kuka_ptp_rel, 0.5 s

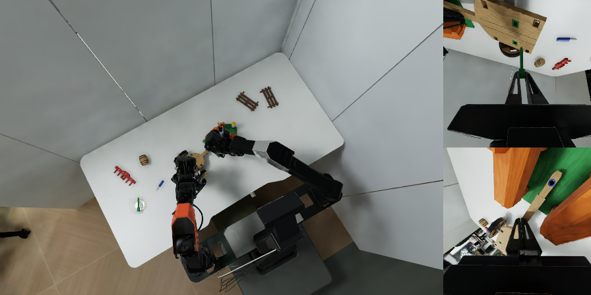R joints 41 146 -110 19 1 90, 427 61 49, 36 40 -84, -66 -53 -54, 0. L joints -23 105 -65 14 17 139, 386 213 156, 55 6 -83, -34 93 -16, 11. Camera 119 148 1462, 20 -10 -98, -46 -89 0

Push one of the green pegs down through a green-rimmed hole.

L: PTP_REL {A1 -3.28, A2 1.61, A3 2.94, A4 -8.20, A5 6.60, A6 4.27}
L: GRIP(0.0)
